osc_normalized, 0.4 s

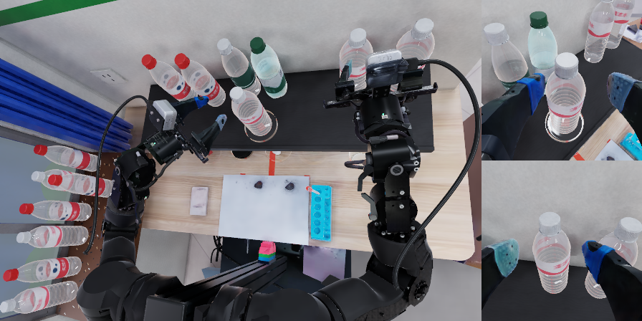R 442 -261 413, 96 10 -25, 11 -99 1, 56. L 367 31 412, 69 -67 -26, -70 -72 1, 55. Camera 151 -212 897, 20 34 -92, 8 -94 -33

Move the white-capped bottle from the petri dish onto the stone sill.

[0.000, 0.000, 0.000, 0.000, 0.000, 0.000, -0.19, 0.147, -0.107, -0.125, 0.000, -0.003, 0.002, -0.19]
